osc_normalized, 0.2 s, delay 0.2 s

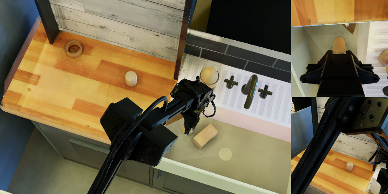R 350 -131 99, -1 0 -100, 100 -4 -1, 29. Camera 15 -132 1011, 36 13 -93, 33 -94 0

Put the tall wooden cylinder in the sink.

[-0.001, 0.002, -0.035, 0.000, 0.000, 0.000, 1.00]
